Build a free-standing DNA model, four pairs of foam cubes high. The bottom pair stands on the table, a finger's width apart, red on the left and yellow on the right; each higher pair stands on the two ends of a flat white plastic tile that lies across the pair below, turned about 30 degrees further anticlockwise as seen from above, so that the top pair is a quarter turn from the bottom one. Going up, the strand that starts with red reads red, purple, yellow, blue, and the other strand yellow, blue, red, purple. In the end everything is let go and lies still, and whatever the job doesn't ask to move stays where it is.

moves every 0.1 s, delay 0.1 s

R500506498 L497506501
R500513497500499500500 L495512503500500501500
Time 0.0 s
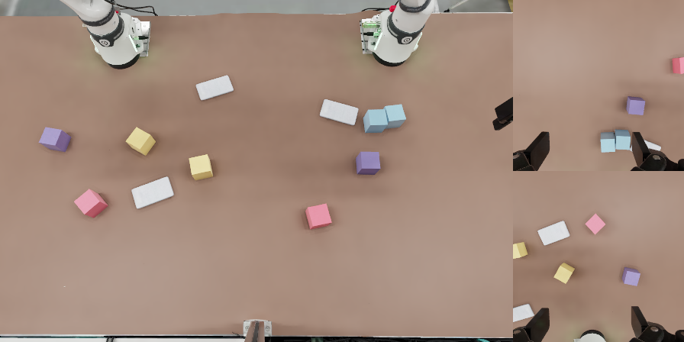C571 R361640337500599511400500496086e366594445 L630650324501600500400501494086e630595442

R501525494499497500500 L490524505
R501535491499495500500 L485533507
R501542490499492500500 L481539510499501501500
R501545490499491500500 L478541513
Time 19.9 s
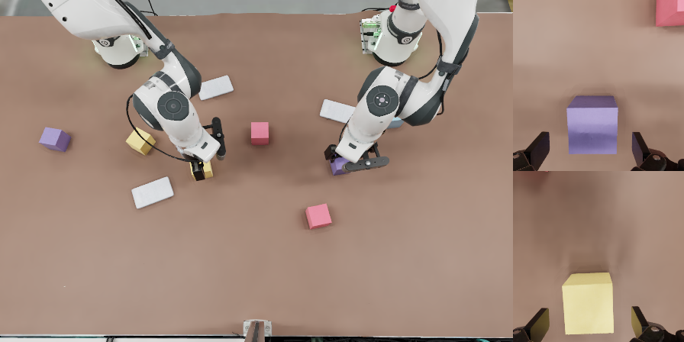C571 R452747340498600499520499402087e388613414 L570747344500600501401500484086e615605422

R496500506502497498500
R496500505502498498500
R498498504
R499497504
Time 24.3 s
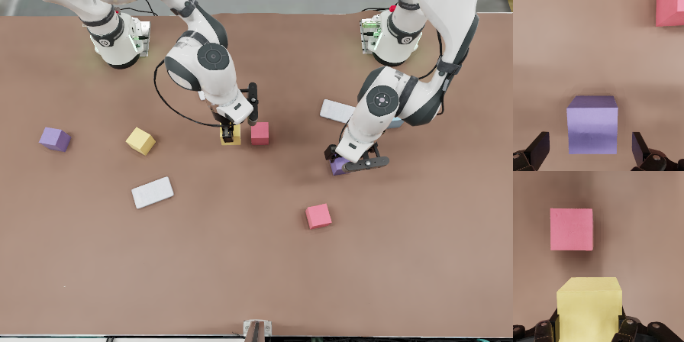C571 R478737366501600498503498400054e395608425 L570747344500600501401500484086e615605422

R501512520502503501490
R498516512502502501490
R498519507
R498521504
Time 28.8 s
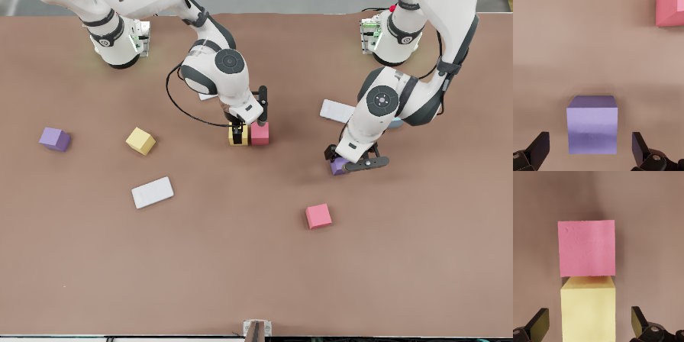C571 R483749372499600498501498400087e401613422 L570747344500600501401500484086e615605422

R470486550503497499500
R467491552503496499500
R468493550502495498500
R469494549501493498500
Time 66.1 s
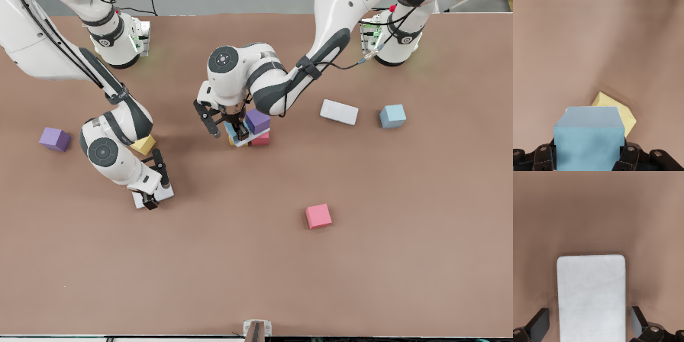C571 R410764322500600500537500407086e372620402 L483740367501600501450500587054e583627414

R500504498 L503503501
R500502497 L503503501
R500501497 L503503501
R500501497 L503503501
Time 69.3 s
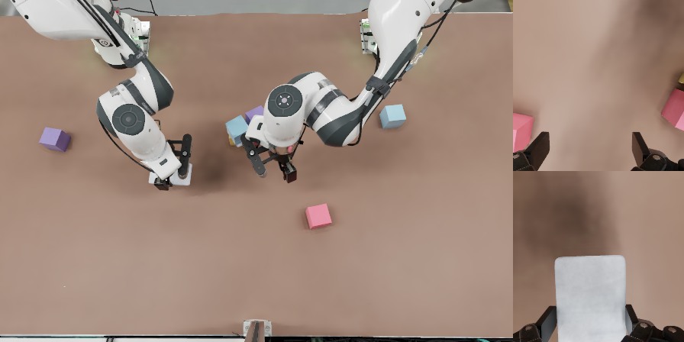C571 R432743332499600499491499400074e380609415 L518732332502600498460503592086e601621407

R526474527501527499490 L521516468503506503500
R526474527501528499490 L521516466502506503500
R526472527501528499490 L520515464502506503500
R527470527501528498490 L521515463502507502500
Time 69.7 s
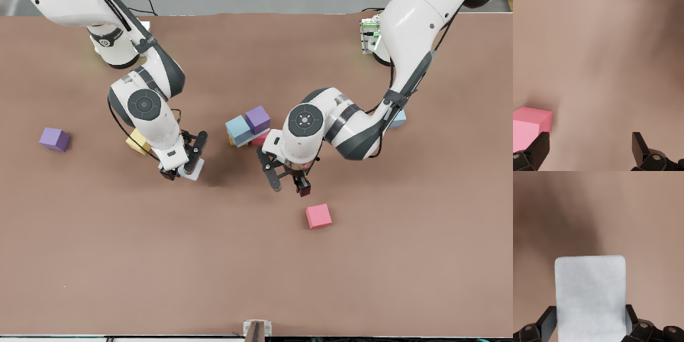C571 R441738338499600499464499407074e383607420 L528735323502600499464502593086e604623404

R527469527501527498490 L520515462502507502500
R527468526501527498490 L519516462502507502500
R528470526501527499490 L515514467502507502500
R529473525501527499490 L512513472502507502500
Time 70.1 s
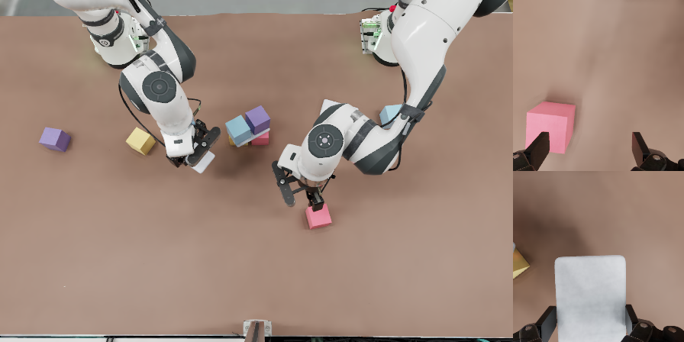C571 R450732344499600499439498421074e386605424 L537738313501600499469502595086e607626400

R532479525501527498490 L508511476502507501500
R533484525502527498490 L507510479502507501500
R534488525502528498490 L506509480502507501500
R534490524502528498490 L508509481502507500500
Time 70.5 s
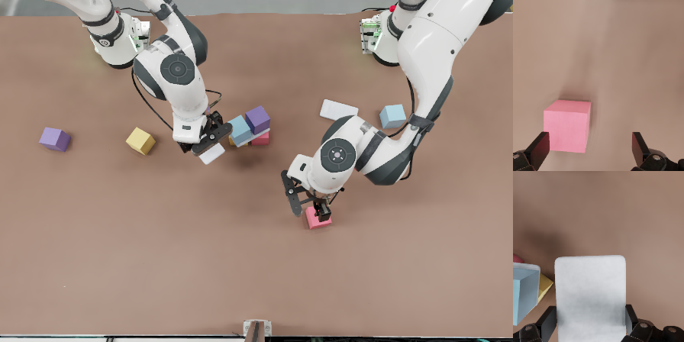C571 R460728351498600498420497441074e388604428 L541740307500600499473501596086e609629397

R535491524502527498490 L509510481502506500500
R536493523502527498490 L509512482502506500500
R536495523502527498490 L509514483502505499500
R537496522502527498490 L508516484502504499500
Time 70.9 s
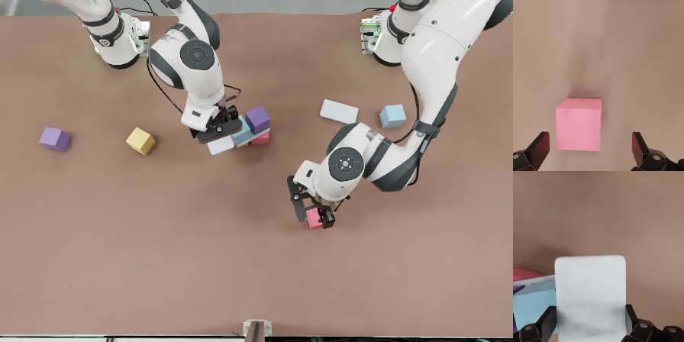C571 R468726357498600498407497463074e391604430 L544741303499600499477501597086e610631396

R534497519503527498490 L506518486502503499500
R530497516503527498490 L504519487502503499500
R525497512503527498490 L502516490502503500500
R521497510503527498490 L500511491502503500500
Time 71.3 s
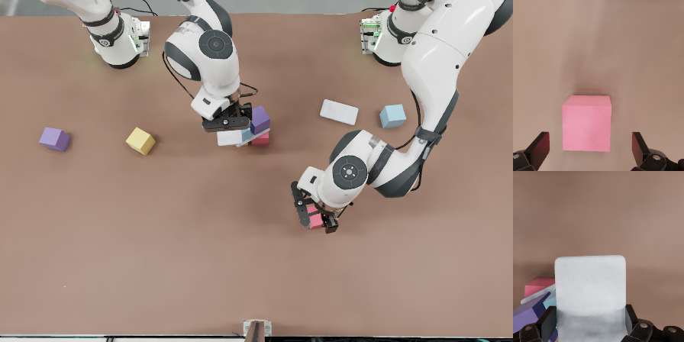C571 R478726364498600498400498493074e395605430 L547745301500600499478501597086e610634394

R519496510503527498490 L499507493501503500500
R519496511503527498490 L499505493501503500500
R520496511503527498490 L498504494501503500500
R520496512503527498490 L498504494501503500500
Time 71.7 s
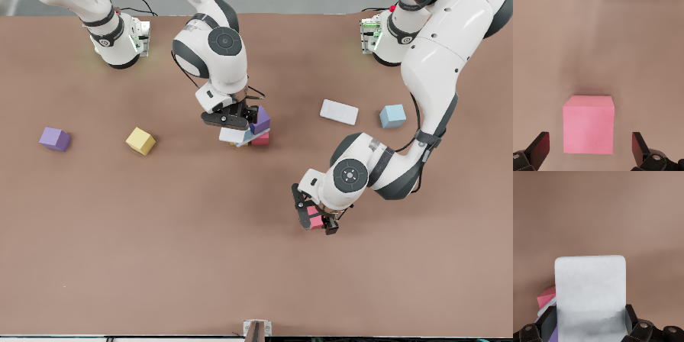C571 R483726366498600498402499521074e397606430 L547747300500600500478500598086e610635393

R520498512503524498490 L499504495
R519499512503521498490 L499504497
R518501511503514498490 L498503499
R516502509503509498490 L498501501
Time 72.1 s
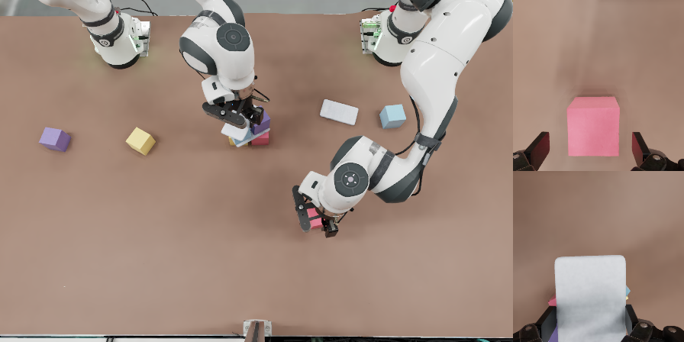C571 R487727369498600498410500544074e400607431 L548748298499600500480500598086e610637392

R514502508503506498490 L498499502
R511501505503504498490 L499498502
R510501504503502498490 L500498501
R510502504502501498490 L501498501
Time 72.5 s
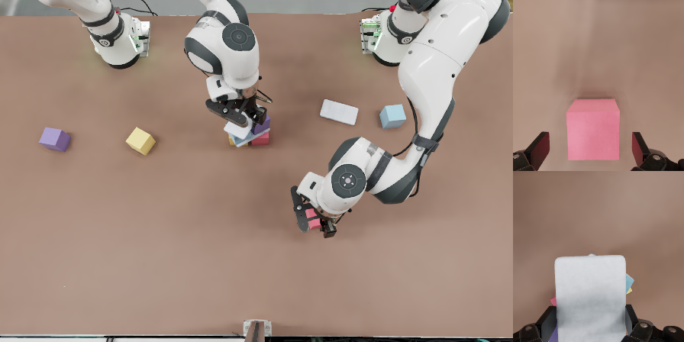C571 R489728370498600498413499549074e401608430 L547748298500600500481500598086e609638392

R511504504502501498490 L501499502
R511503504502501498490 L501499502
R510501503502501498490 L500499502
R509499501502501497490 L500499502
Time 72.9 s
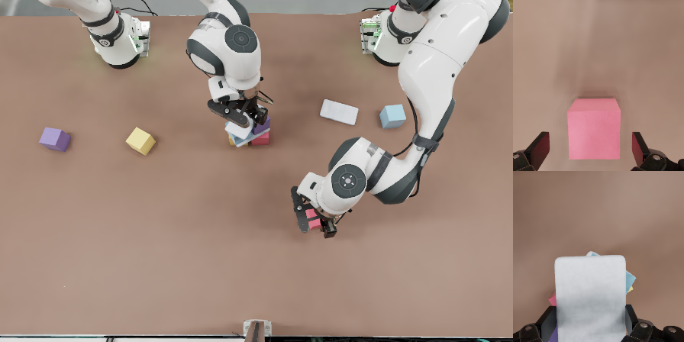C571 R490730371498600499413498549074e402609430 L547748298500600500481500598086e609638392

R508498500501501497490 L500499502
R508497500501501497490 L501499502
R508497501501501497490 L501499502
R507497502502501497490 L501499502
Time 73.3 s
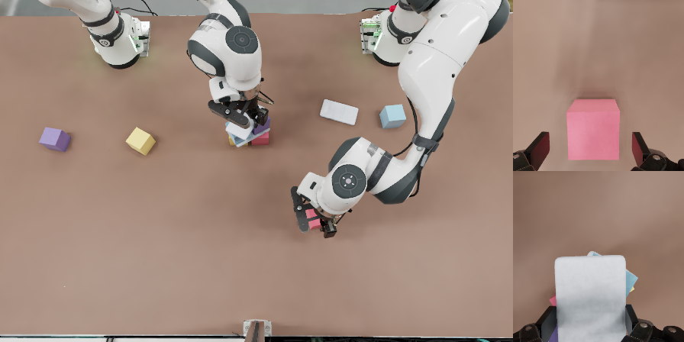C571 R490730371498600499413499549074e402609430 L547748298500600500480499598086e609638392

R505498501 L501499501
R503499500 L501499501
L501499501
L501499501
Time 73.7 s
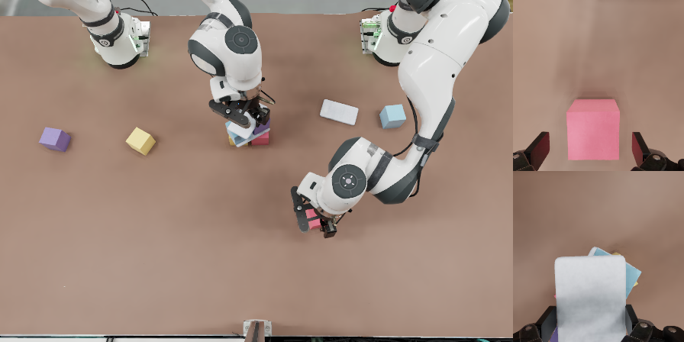C571 R492729371500600500414500551074e403609430 L547748298500600500480499598086e609638392

L501499502
L501499502
hold
hold
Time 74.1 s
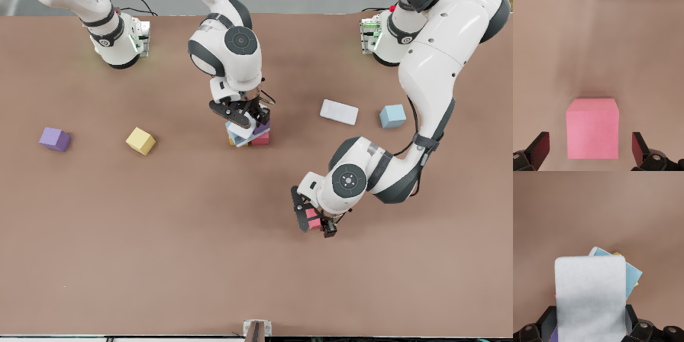C571 R492730371500600501414500550074e403609430 L547748299500600501480499598086e609638392

hold
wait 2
R499504501 L500507498
R499507502 L499512497
R499510502 L499520497
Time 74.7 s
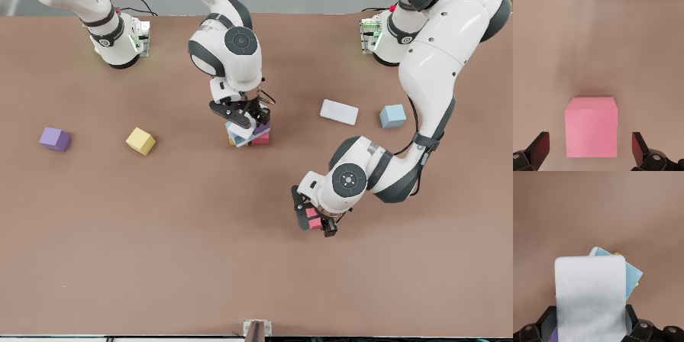C571 R492730371500600501413500550074e403609430 L547748299500600501481499598086e609637392

R498511502 L497527495
R498509502 L495530494
R497505502 L494532493
R497502502 L493525492
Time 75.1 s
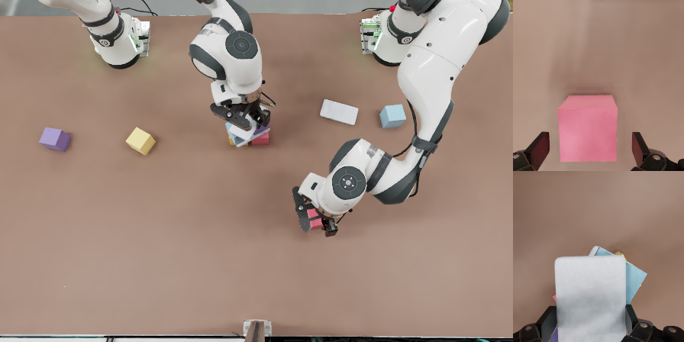C571 R492733372501600501413500550074e404610429 L549753300501600502480498598086e609639391

R497500502 L493519492
R497499502 L493512492498500500460
R497499502 L494508492498500500460
R497500501 L494506491497500500460
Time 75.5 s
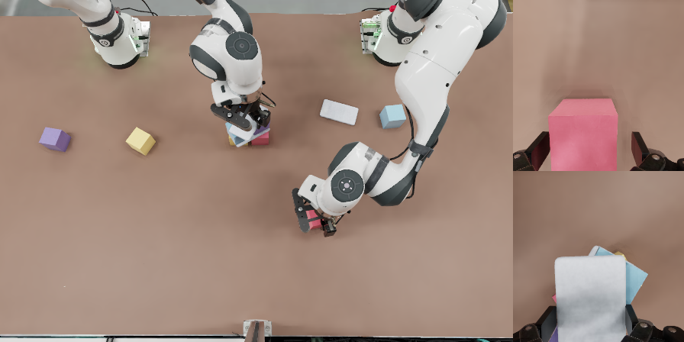C571 R492733372501600501413500550074e404610429 L549757301500600503480497598078e609641390

R497500501 L494506491497500500460
R496499501 L495506491498500500460
R497499501 L495506491498500500460
R497498501 L494499492498500500460
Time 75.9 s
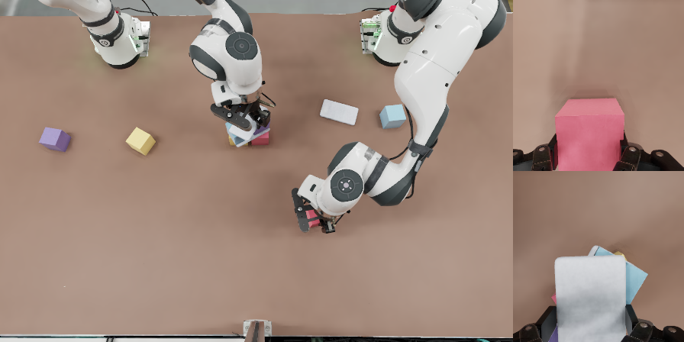C571 R492734372501600501413500550074e404610429 L548757300500600502480498598056e608641390

R498498501 L494492493
R498498500499500501514 L491479500
R498499500499500501513 L489468506
R498500500499500501513 L485460516500497499490
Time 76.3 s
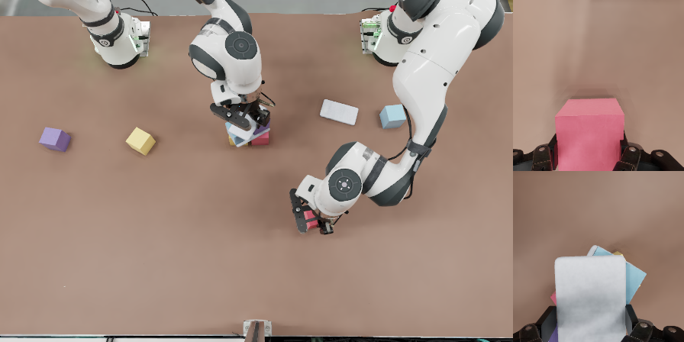C571 R492733372500600501413500550075e404610429 L546755299499600501481499598056e608641391

R499500499499500501510 L484455524500495499490
R499501499 L484455531501494498490
R498495499 L484458537502493498490
R498489499 L484462541503491498490
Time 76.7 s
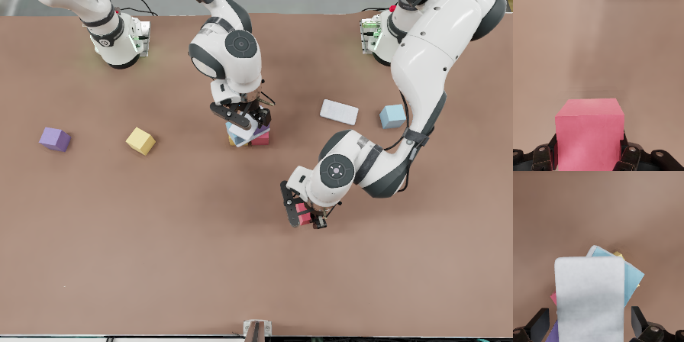C571 R492733372500600501413500549086e403610429 L539744302499600498477502597056e606636394

R498488499 L489472536503492499490
R490481500 L488476537503490499490
R481476500 L486479539503489499490
R467480500 L482479543503488499490
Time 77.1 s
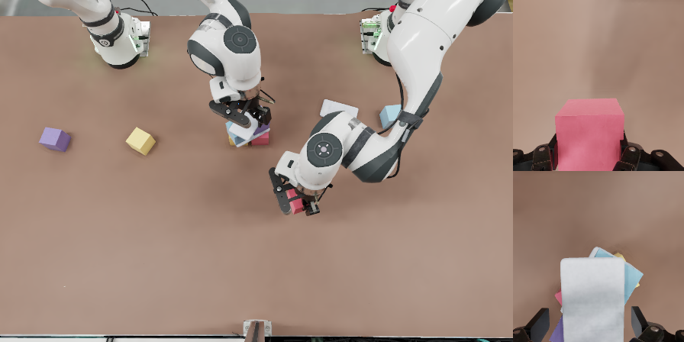C571 R491729371501600499413501549086e402608431 L532736309499600498470502595056e604629399

R457485500 L479477546503487499490
R450493500 L479475546503487499490
R448497501 L480474546503487499490
R450499501503499499500 L481472545503487499490
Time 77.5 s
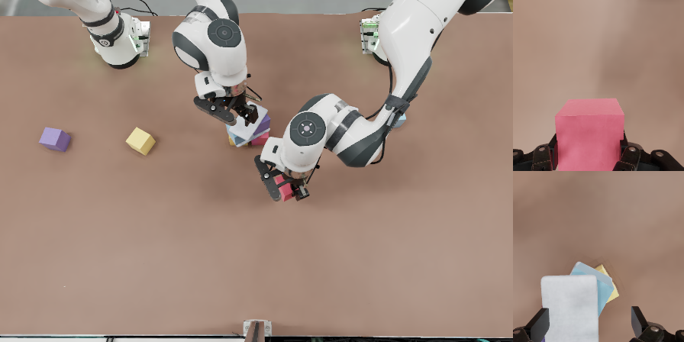C571 R480725370498600498414500551086e396604435 L523731319499600498458501591056e601625403

R453499501503499497500 L482471544503487499490
R457499502503499497500 L483469543503487498490
R459500502502499497500 L483468542503487498490
R469499502502499497500 L488473536502490498490
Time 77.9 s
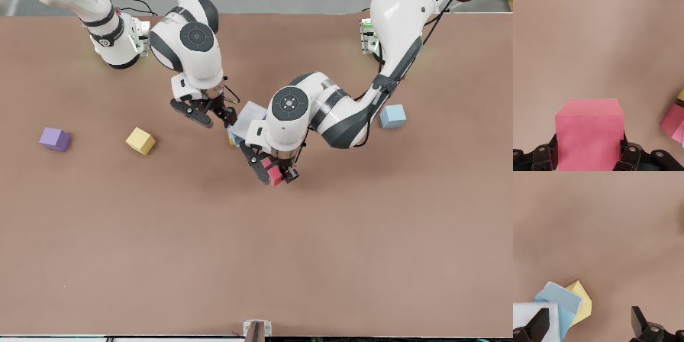C571 R465726369497600499414498551086e390600439 L514724329499600499448501585056e599621408

R469502502502499497500 L487476536502490499490
R467504501502499497500 L486478537502489499490
R462508500502499497500 L483483541503487499490
R459510499502499497500 L480486544503487499490
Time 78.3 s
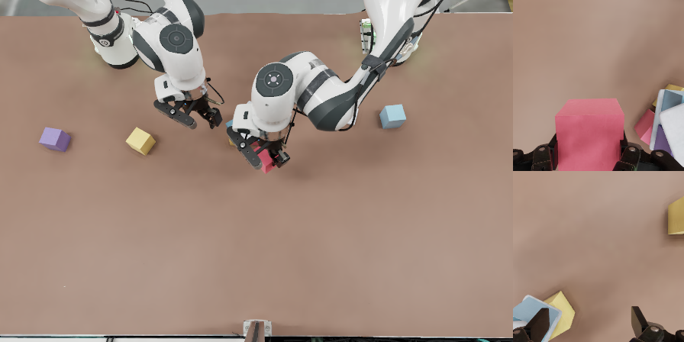C571 R454727369497600499414498550086e385597442 L507718337499600498439501579056e597618413

R458510498501499496500 L478491545503487498490
R458510498501500496500 L479494545502487498490
R459509499501500497500 L483495540502487498490
R459509499501499497500 L488495533502487498490
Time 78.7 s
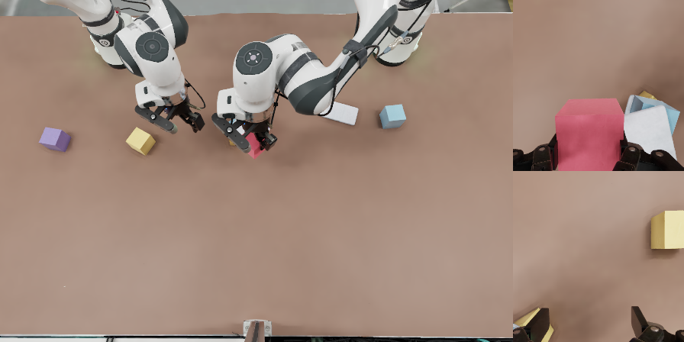C571 R440731368497600499414498551086e381596444 L497716348499600499430500571056e594617416

R459508499501499497500 L494495526502487498490
R459509498501499497500 L497495522502487498490
R459509497501499497500 L498495520502486498490
R459509497501499497500 L497495520502486498490
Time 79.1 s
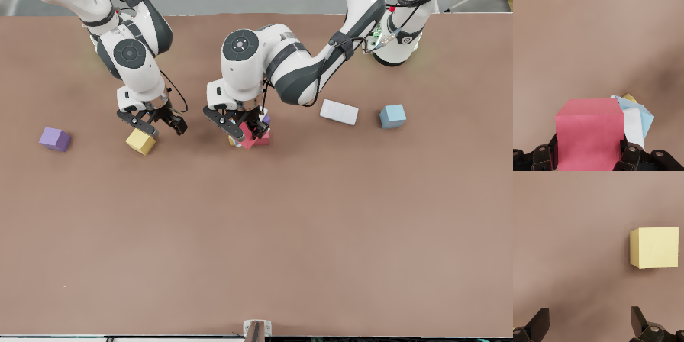C571 R427735368497600500414498550086e378595445 L492716355499600499422500562056e591617418

R461508496501500497500 L496496521502488498490
R462508496500500497500 L495497521502490499490
R469505496500500497500 L495500520502492499490
R475504497500499497500 L496503518502494499490
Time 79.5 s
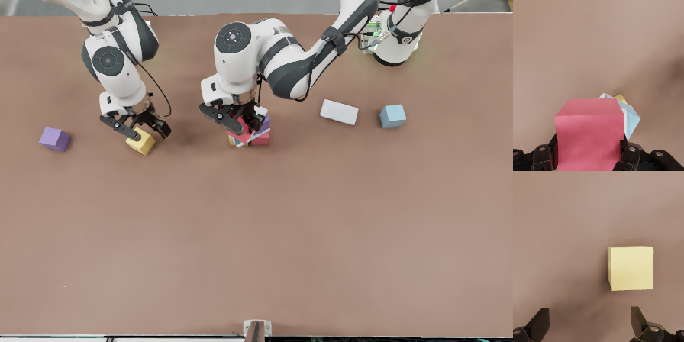C571 R414739367497600500414498551086e376595445 L489716360499600499415500553056e590617419

R480502497 L498507515502496499490
R483501497 L499511512502497499490
R484501496 L501510509
R484501496 L501508506
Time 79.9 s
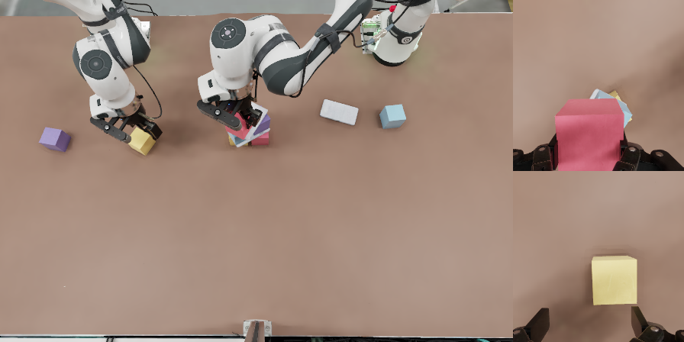C571 R407742367498600500414498550086e374595445 L487718363500600499414500551055e588617420

R484502496 L501504504
R484503496 L501502503
R489502496 L501501503
R491503496 L501501503
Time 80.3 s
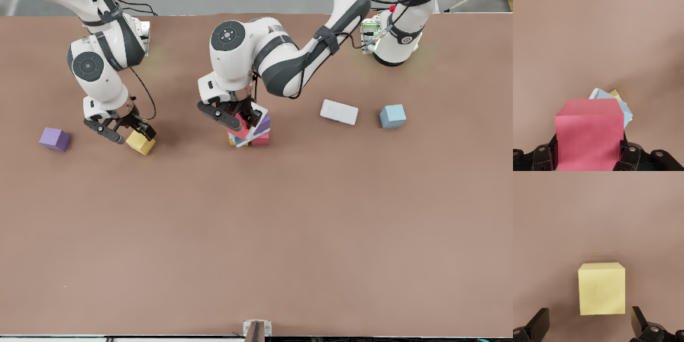C571 R402743367498600500414498550086e374595444 L487719363500600500414500551055e588618420

R493504495 L501501503
R494505495 L501501503
R495505494 L501500502
R495507494
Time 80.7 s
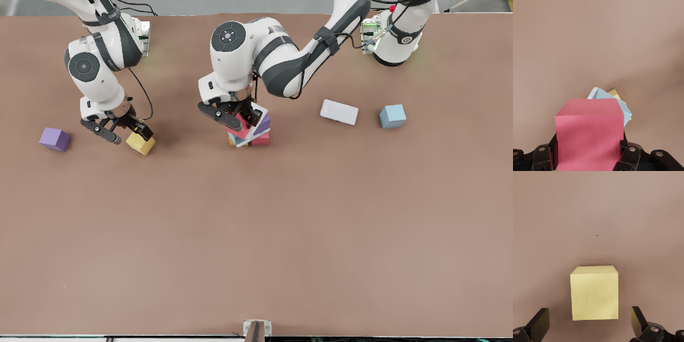C571 R399744367498600500414498550086e373595444 L487719364500600501413500549055e588618420

R496509494
R496511494 L501498500
R497510493 L501498500
R498508493 L501498500
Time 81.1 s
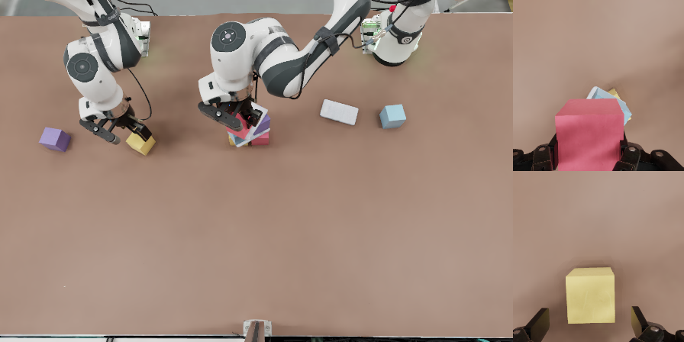C571 R398745367498600500413499550086e373595443 L487720364500600501413499549055e588618420

R499506493 L501498500
R500505493 L501498500
R500504493 L501498500
R500504493
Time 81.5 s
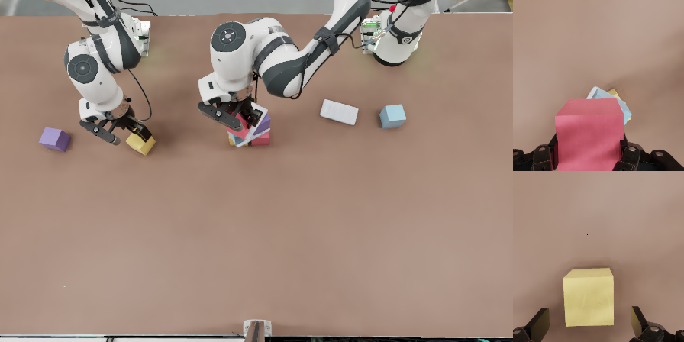C571 R398746367499600500413499550086e373595442 L487719364500600501413499549055e588618420

R500503493
R501502494
R503501495
R504500497
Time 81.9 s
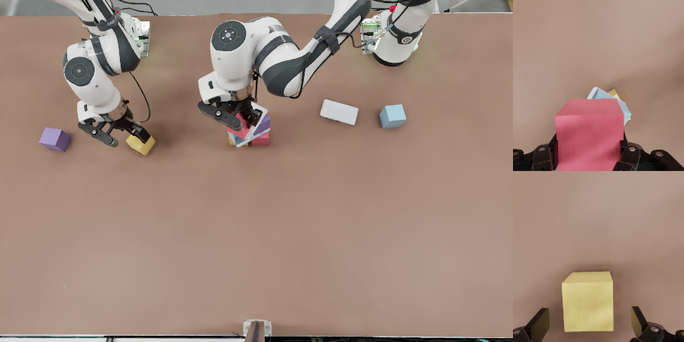C571 R397747366500600500413500550086e374595441 L487719364500600501413499549055e588617420

R503500499
hold
hold
hold
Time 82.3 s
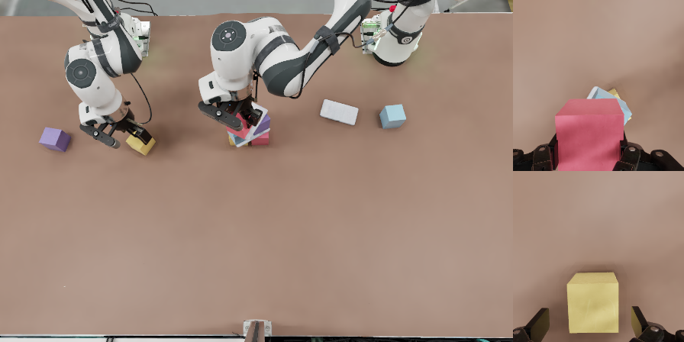C571 R398747365500600500413500550086e374596440 L487719364500600501413499549055e588617420

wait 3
R500505500 L501504502
R500511499 L503508503
R500520498 L503511504
R500527497 L502512504499501500490
R500529497 L501508502
R501529497 L500504500
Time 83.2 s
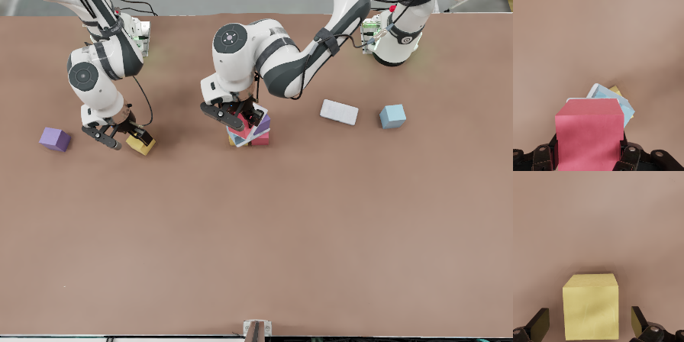C571 R397752366500600500413500550086e375597437 L488722366501600501413500550055e588617420

R501521496
R502514496 L499500498
R501507497499500500460
R501503498499500500460
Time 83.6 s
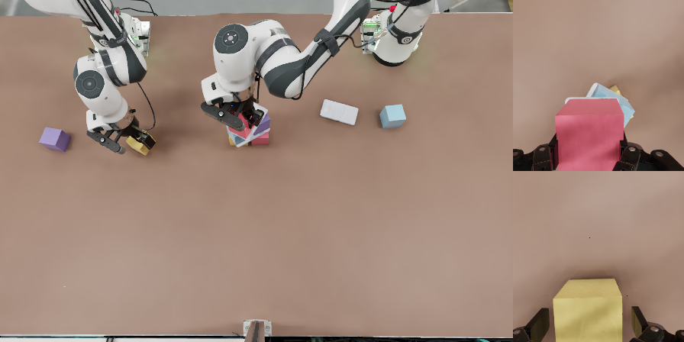C571 R397758366500600501414499550086e378600431 L488723366500600501413500550055e588617420

R501501499499500500460
R501501499499500500460
R501501499499500500460
R501501499499500500460
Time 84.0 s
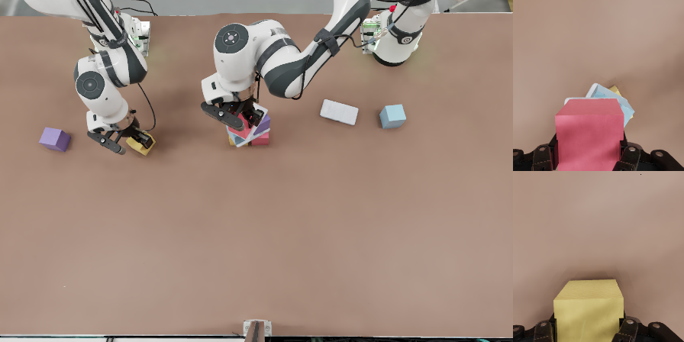C571 R397758366500600501414499550055e378600430 L488723366500600501413500550055e588617420

R502494499499500500460 L500501499500500500531
R502487499 L500502499500500500531
R509473501 L500502499500500500531
R515461503 L499502500500500500524
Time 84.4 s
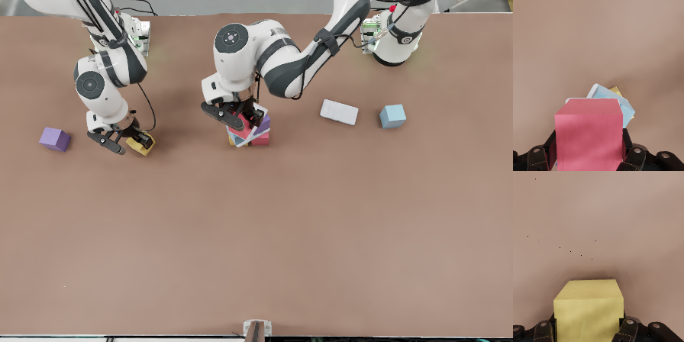C571 R398758365500600500414500550055e378600431 L488723366500600500414500550068e588617420

R513464506 L499501500500500500512
R520460509 L499496500
R524460511 L499492500
R530458513 L499487500
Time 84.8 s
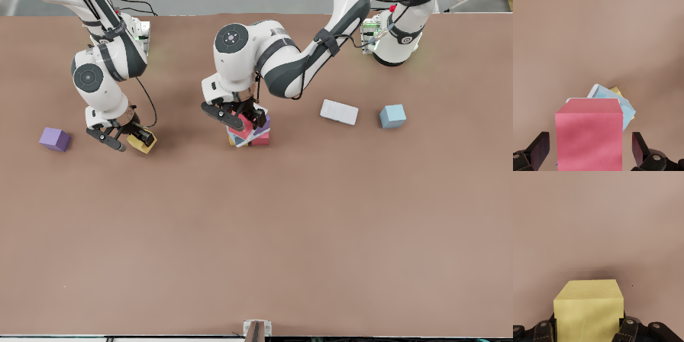C571 R401750364501600500413501549055e376597436 L488723366500600500414500550086e588617420

R539454514 L502474501
R546451515 L505463503
R546455514 L518464508501498499500
R544460514 L530470514502496499500
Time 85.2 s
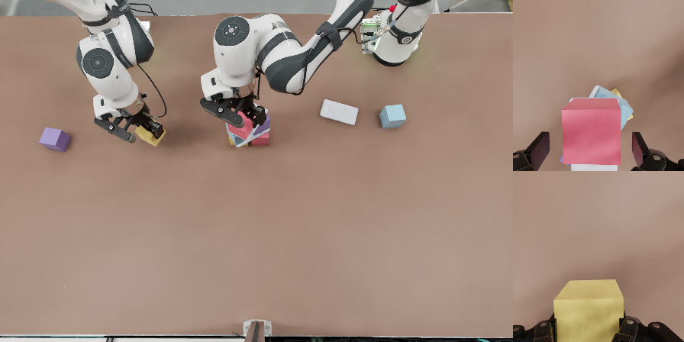C571 R414738366501600500413501549055e375594446 L489717365499600498414501550086e590615422

R528473511 L528482515503496499500
R526476510 L536492519504491499500
R528476510 L540497521504487500500
R534472511 L544499523504483501500
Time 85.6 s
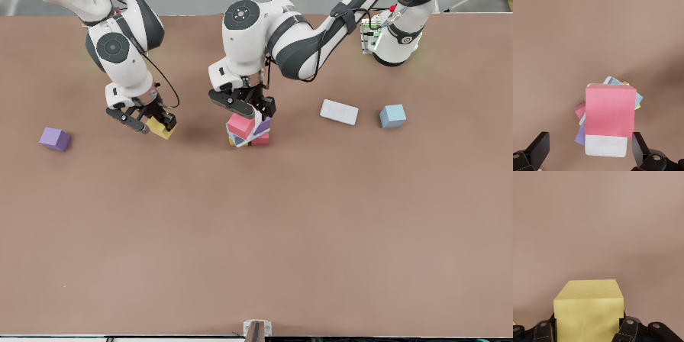C571 R425730368501600499412501548055e375594450 L496711367501600497411502546086e595609427

R539469512 L547498523503480502500
R541467513 L549500522502478502500
R540467513 L549501522502477502500
R539467513 L546508522502476502500
